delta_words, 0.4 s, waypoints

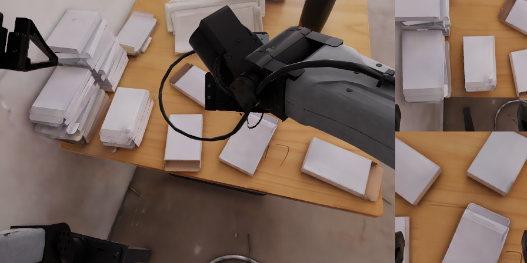R 57 399 289, 7 82 56, 99 -2 -10, 98. L -300 248 276, 10 89 44, 98 0 -22, 98. Camera 546, -9 88 46, 100 10 0

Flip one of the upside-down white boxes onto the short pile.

R left 140 down 91 away 9 tipaway 10 ccw 3 L right 0
